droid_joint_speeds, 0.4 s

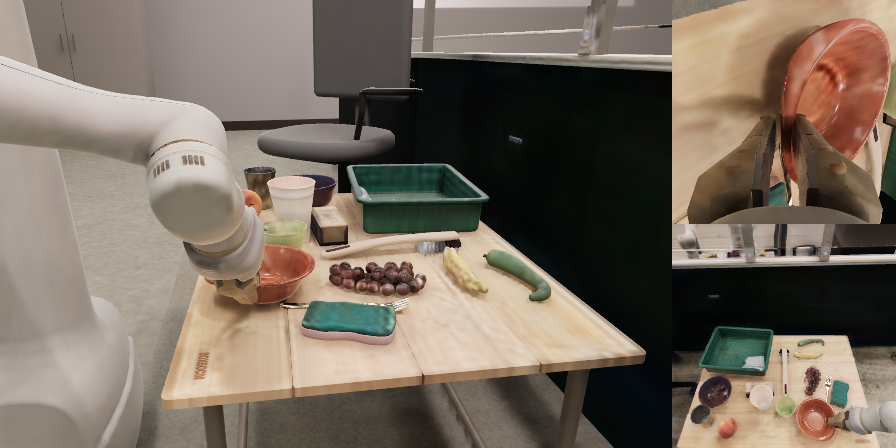R joints -63 64 67 92 -28 50 -157, 368 -225 37, 22 56 -80, 28 75 60, 11. Camera 350 -874 361, 20 92 -33, 98 -22 0

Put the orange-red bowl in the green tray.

[-0.02, -0.03, 0.03, 0.02, 0.02, 0.02, 0.01, 1.00]
